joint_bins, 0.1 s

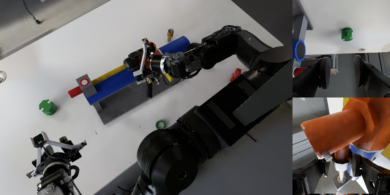R joints 48 24 -78 119 -2 7 -70, 336 20 222, 74 46 -49, -57 5 -82, 47. L joints 41 -54 -45 116 -63 -7 54, 229 367 221, 71 -4 -71, 6 100 0, 38. Camera -6 206 852, 30 -21 -93, -58 -82 0

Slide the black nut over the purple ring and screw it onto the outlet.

127 128 127 128 127 128 128 168 128 128 128 128 128 128 128 119
